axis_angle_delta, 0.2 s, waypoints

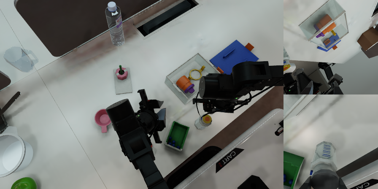R 226 -29 126, -1 0 -100, -60 -80 1, 31. L 322 129 194, 22 -79 -58, 80 -20 57, 24. Camera 206 291 772, 30 -21 -93, -57 -82 0

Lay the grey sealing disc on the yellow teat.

right position: -1.8 2.1 -1.2; rotation: 0.02 -0.01 1.00 3.4; gripper: 1.7
left position: 0.0 0.0 0.1; rotation: 0.84 -0.47 0.26 0.9; gripper: 2.5
